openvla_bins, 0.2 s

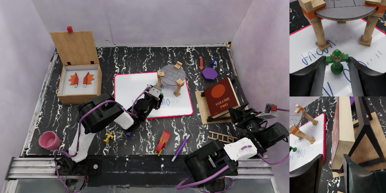R 405 63 869, -12 -76 63, 84 27 47, 35. L 72 -15 1004, 53 -68 51, 85 48 -23, 40. Camera 930, 1 -51 -86

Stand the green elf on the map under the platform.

128 128 128 128 128 128 101 128 128 128 128 128 128 0
